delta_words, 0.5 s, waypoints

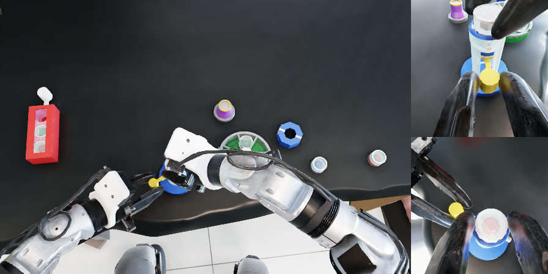R -56 622 182, -71 64 29, 39 2 92, 27. L -94 660 155, 73 42 53, 59 -1 -81, 15. Camera 723, 0 94 35, 100 0 0

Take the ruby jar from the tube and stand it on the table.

R right 4 up 25 away 1 cw 1 close 27 L right 0 tipaway 0 close 15
